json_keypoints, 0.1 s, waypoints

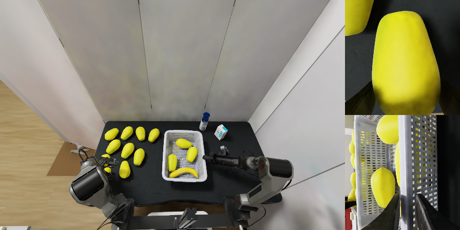R 260 -166 104, 38 77 -52, -3 -55 -83, 14. L 152 447 65, -3 6 -100, -17 -98 -5, 66. Camera -125 70 977, 64 -3 -76, -2 -100 3
{"right": {"points": [215.0, -258.1, 166.3, 260.8, -156.9, 117.8, 259.6, -175.7, 89.3]}, "left": {"points": [155.7, 440.1, 184.9, 144.7, 404.7, 63.0, 159.2, 489.0, 67.2]}}

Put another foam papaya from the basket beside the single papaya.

{"right": {"points": [214.6, -258.0, 165.6, 260.6, -160.0, 112.2, 259.5, -174.3, 91.2]}, "left": {"points": [154.5, 438.7, 167.9, 143.6, 414.1, 46.5, 154.4, 477.7, 49.9]}}
